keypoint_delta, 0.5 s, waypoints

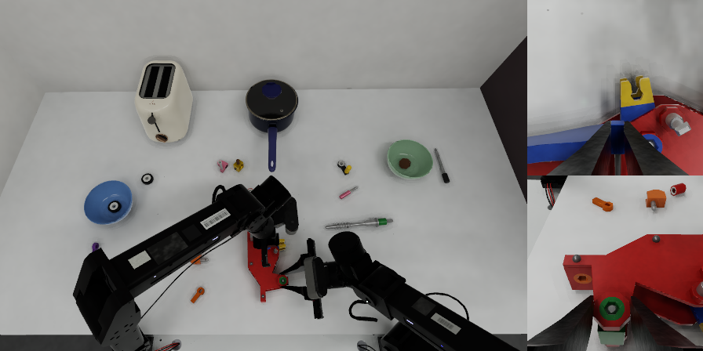R 43 749 90, -87 49 -3, -3 1 100, 27. L 13 739 195, 27 96 1, 4 0 -100, 8. Camera 805, -1 90 44, 100 1 0

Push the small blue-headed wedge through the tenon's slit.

R501501500499500528501500475 L496500500498500509499500493
